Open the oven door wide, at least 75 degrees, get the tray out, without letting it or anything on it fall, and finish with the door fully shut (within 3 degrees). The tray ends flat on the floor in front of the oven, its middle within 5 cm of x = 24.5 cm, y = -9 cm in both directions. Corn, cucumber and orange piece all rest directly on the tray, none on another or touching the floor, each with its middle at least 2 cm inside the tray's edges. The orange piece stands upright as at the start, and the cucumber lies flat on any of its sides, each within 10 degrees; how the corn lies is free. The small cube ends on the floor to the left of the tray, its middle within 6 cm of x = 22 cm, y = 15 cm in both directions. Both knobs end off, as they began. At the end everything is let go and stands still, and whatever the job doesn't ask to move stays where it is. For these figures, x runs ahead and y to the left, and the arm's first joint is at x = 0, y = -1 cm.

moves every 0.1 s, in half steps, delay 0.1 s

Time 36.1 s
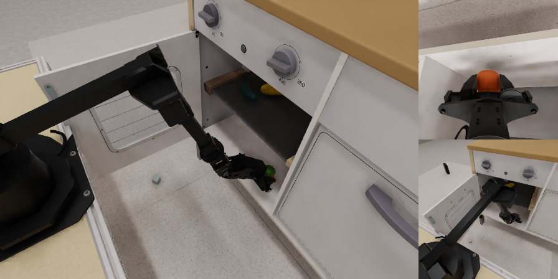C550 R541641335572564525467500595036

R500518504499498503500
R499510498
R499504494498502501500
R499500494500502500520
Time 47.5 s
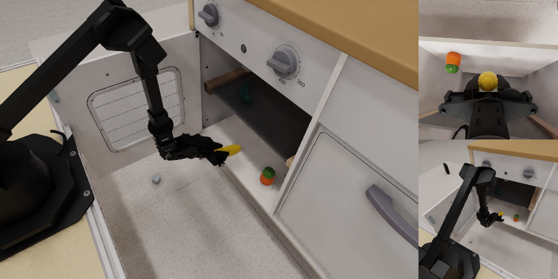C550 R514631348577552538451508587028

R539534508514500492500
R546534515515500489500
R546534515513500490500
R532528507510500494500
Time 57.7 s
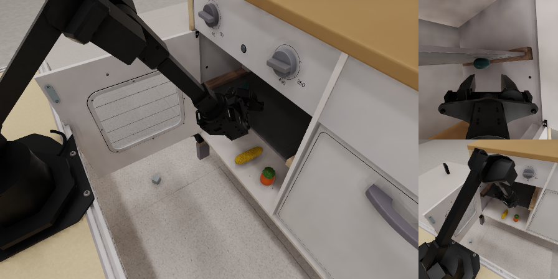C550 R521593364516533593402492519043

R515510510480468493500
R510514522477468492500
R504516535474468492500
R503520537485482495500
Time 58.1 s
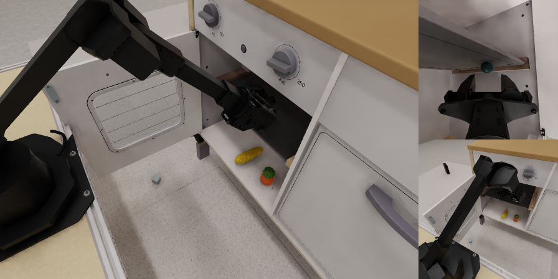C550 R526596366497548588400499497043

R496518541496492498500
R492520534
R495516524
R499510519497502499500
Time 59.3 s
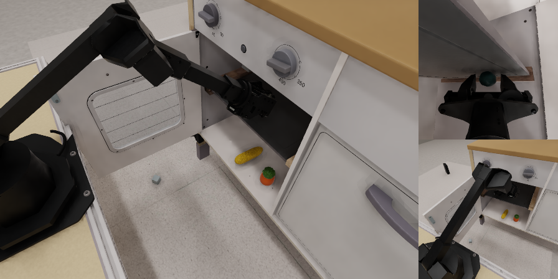C550 R524600375493550586400500492039

R500498500500500500492
R500498500500500500492
R500498500499500498492
R501498502501500497492
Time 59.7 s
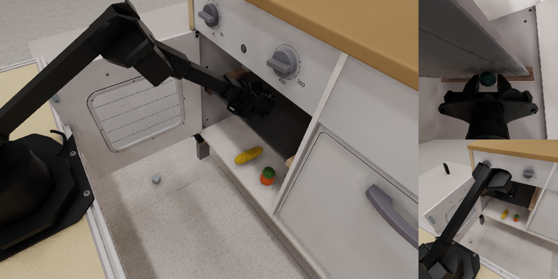C550 R524600375493550586400500492027

R503496501502500499492
R502498499500500500492
R500498500500500500492
R500498500500500500492
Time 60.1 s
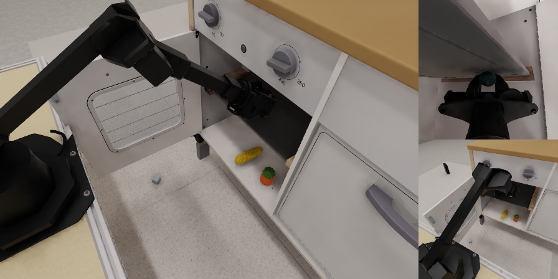C550 R524600375493550586400500492022

R500498500500500500495
R500498500500500500506
hold
hold
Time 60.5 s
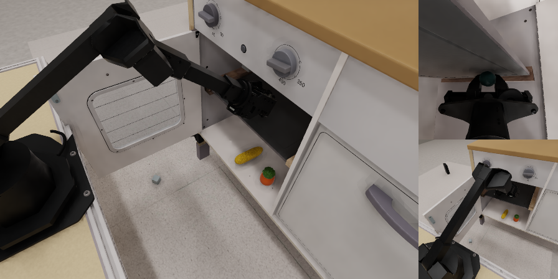C550 R524600375493550586400500492022

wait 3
R490480487509512504500
R479458475518524511500
R461468464514530517500
R460476458510532517500
R453492453506532519500
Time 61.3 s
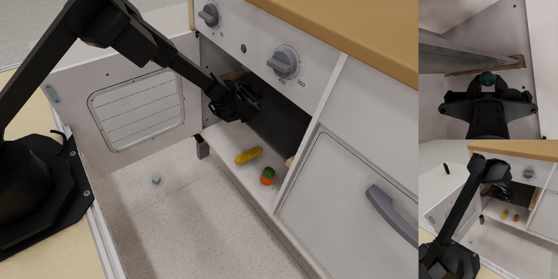C550 R517596370504541591401488510022

R451494454505532518500
R449494455502532515500
R448498454499534514500
R445510460494532513500
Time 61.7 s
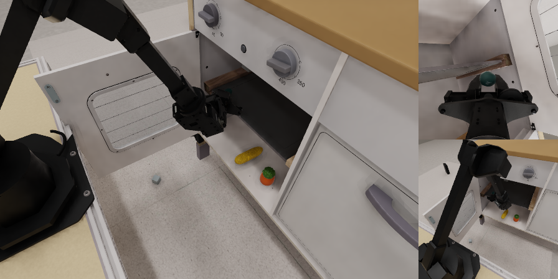C550 R507596361520540589409475532022

R443520465489530513500
R452540477486526512500
R460558486483520510500
R467558494484514509500
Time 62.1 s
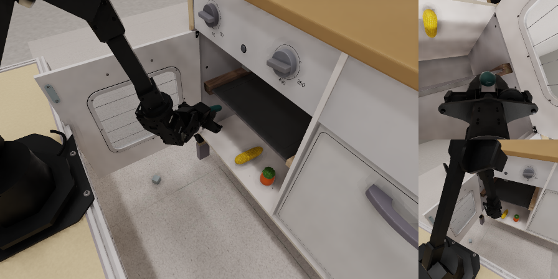C550 R500601355537549579420474554022

R479568500483510507500
R493576508483508503500
R496582514483508503500
R510576522485508497500
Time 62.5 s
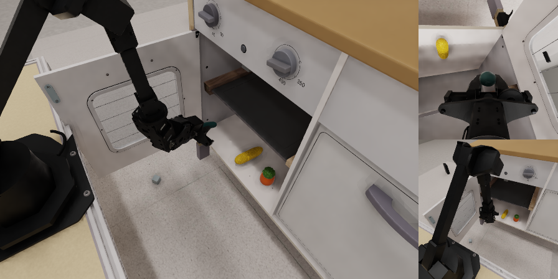C550 R498615355542558570426477563022

R519570529486506492500
R523568533487506489500
R531558538490508487500
R540548542496508484500
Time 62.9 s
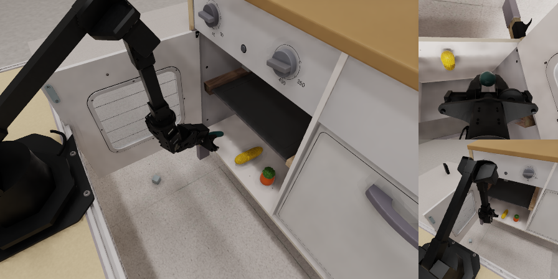C550 R504627360551560561430489570022

R544542544496508481500
R525528527497504490500
R519530526498504492500
R529532527499508489500
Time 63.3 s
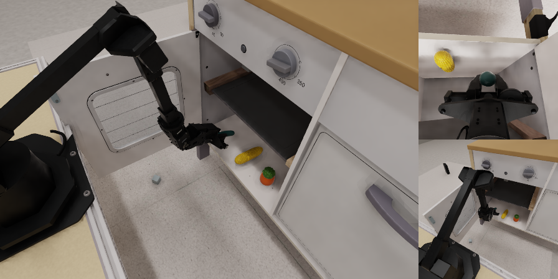C550 R512633366561555557433496574022

R531534531501506490500
R519528526501504493500
R512528516
R506528510
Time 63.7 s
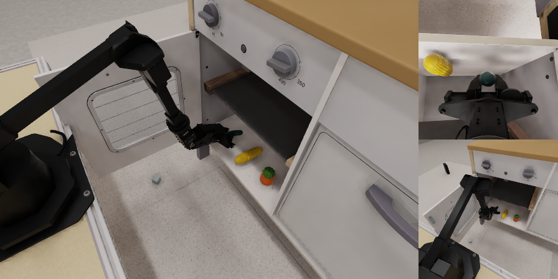C550 R518638371566550555437499577022

R503528510
R502522508
R501520506
R499520507497498499500
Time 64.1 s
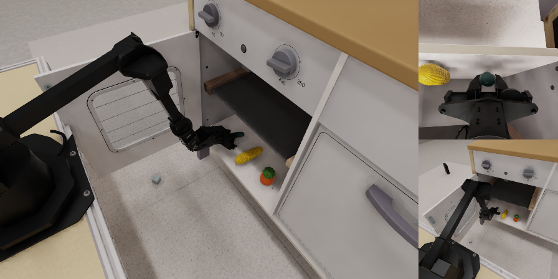C550 R519641372566551555437499577022

R500516504
R500506500499500498500
R501498497
R501500497500500500520
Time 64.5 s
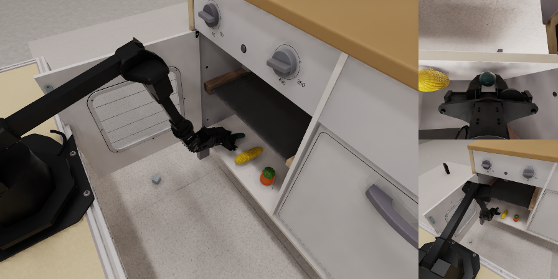C550 R520643372567551555437500577022

R499500498500500500520
R500500500500500500513
hold
hold
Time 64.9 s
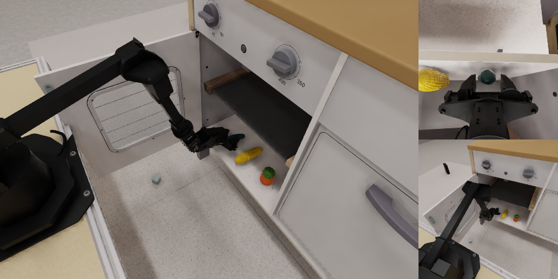C550 R520643372567551555437500577041

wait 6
R494482494492492486500
R489464488483484475500
R485458486480482472500
R490452487481482471500
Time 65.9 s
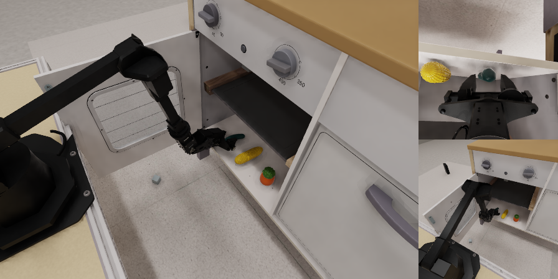C550 R517639370568548555431515571041

R490456483481484471500
R488460479481484471500
R490460478481484471500
R492460474479486471500
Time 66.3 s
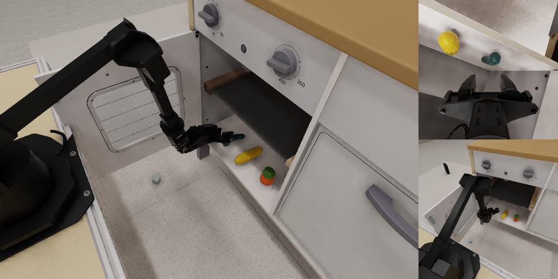C550 R514632367570542558428538558041

R492462470479488471500
R489464469479488471500
R490466467479490471500
R492466466479490471500
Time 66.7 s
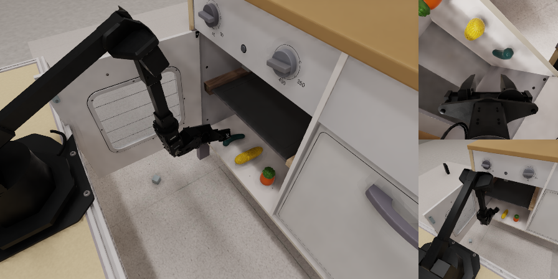C550 R511625361573537558434561544041

R495464466479492471500
R496464465479494471500
R499464470479494468500
R500466472479494468500
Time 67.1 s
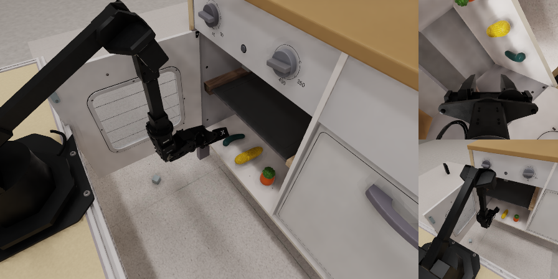C550 R510619355576530557447580529041

R507466475481494467500
R508466477481496467500
R510464478483498466500
R512464481483498466500
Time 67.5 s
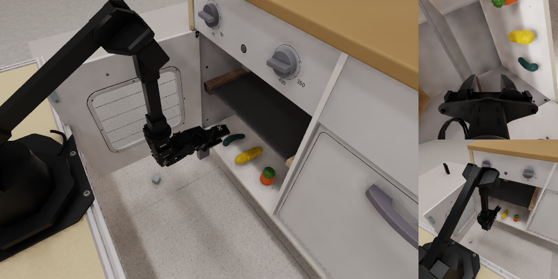C550 R511613351580520556467593515041

R516466484485500465500
R520466486485502465500
R521466488486502464500
R525466491487502461500
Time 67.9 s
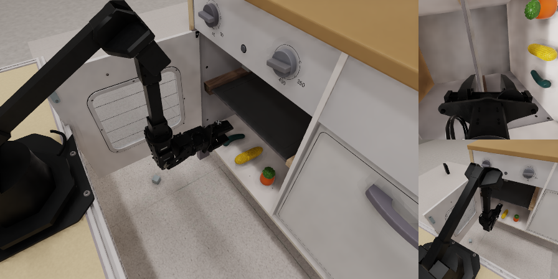C550 R514607348583507555490599504041

R538480506492502477500
R545498523497500495500
R531502522
R525502520
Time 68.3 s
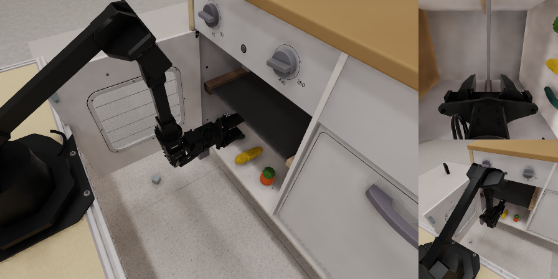C550 R521603350584498554501600501041

R525506520499500503500
R525506520
R519504512
R513508511
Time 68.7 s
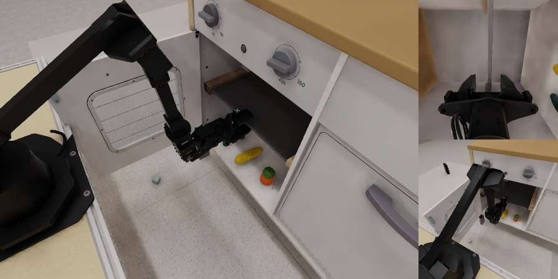C550 R526603353584499554502600500041

R511508512
R511506512
R511504512
R510506510
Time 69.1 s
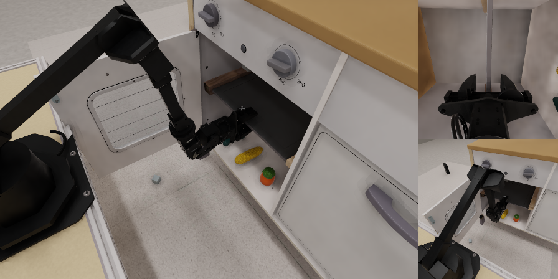C550 R529604355584499554502600500041

R503504505
R498500501
R497500499501500502460
R498500501501500502460
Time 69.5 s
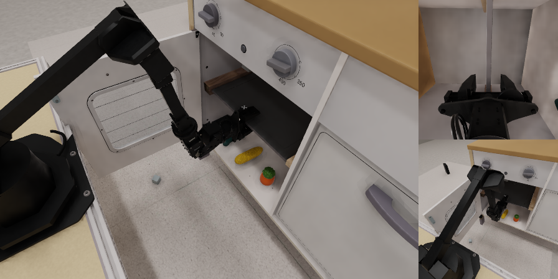C550 R530604356584499554502600500027

R498500501501500502474
R498500501501500502494
R498500501500500500495
R498502501500500500495
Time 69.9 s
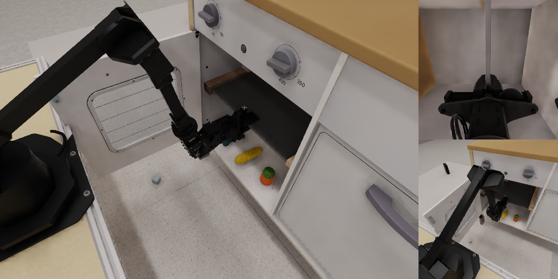C550 R530604356584499554501600501006

R498502501500500500495
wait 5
R479496484
R457494469502500499495
R441490458502500499495
R439484457501500497495
R465468474504500491495
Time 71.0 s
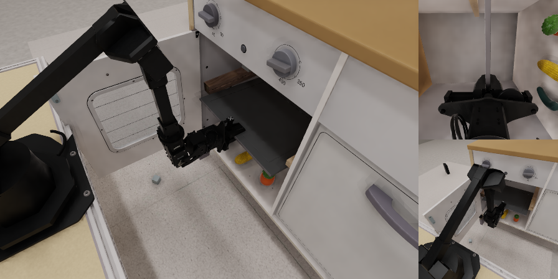C550 R517608347585506553494600498006

R468462479498498497495
R456462472492498507495
R460462474494498506495
R469466481496498505495
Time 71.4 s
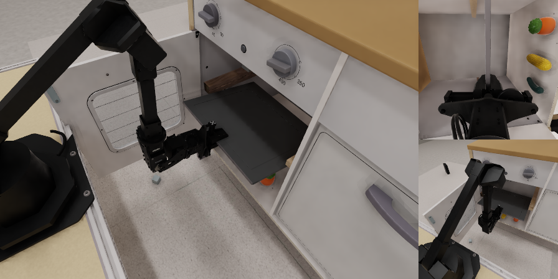C550 R508605342584515553486599493006

R473466485494498506495
R471468482492498509495
R471470482492498509495
R463462475490498515495
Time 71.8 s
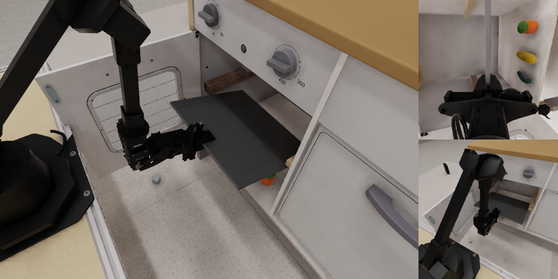C550 R501602337581528551475596486006

R454456468487498521495
R472458479493498511495
R475456477492500509495
R464454472488500519495
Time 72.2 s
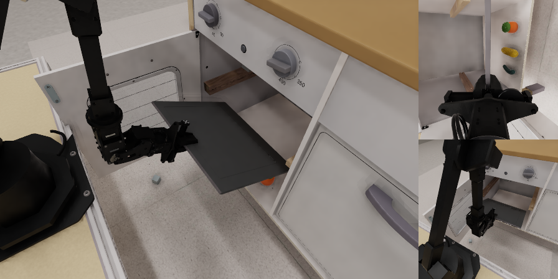C550 R493598332575546548461589476006

R472460479493500511495
R484470484493500508495
R480482481490500515495
R475494480487502521495
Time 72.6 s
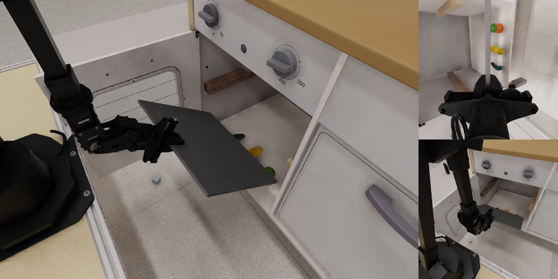C550 R485595327565563543447578466006

R481504483487502521495
R496528493495504515495
R505550501499506510495
R509548504501506506495
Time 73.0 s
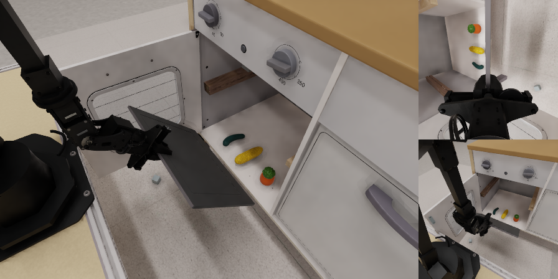C550 R481601324556574536436567463006

R505556504499504505495
R508560507500504500495
R509560508
R505564504500506496495
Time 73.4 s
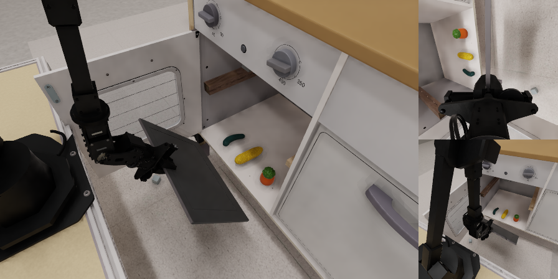C550 R481613324554578532430563465006

R506570499499510494495
R507564501500508496495
R507564496502510492495
R511566491504516484495
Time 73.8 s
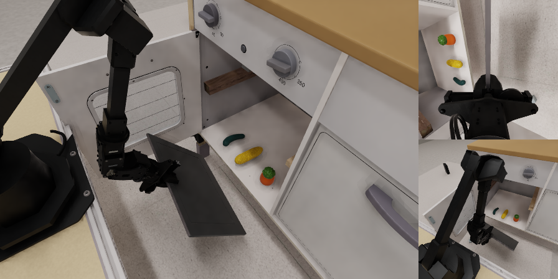C550 R482626323559576527430565469006

R511562491504518484495
R506564487506520483495
R507564484507522475495
R506548487505516481495
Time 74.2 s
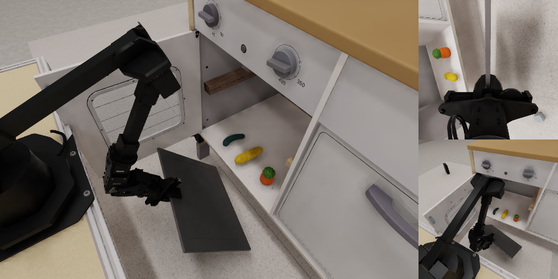C550 R484639319572567519436575482006

R496548484505514481495
R493552479506520474495
R496542484503516477495
R483542482504510479495
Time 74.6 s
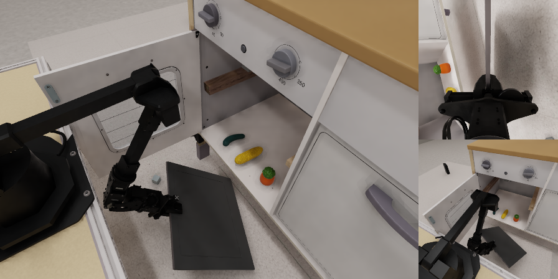C550 R482649314581558509443581489006

R480546477506512471495
R481540479505510476496
R480536486503504485495
R484534488502504483495
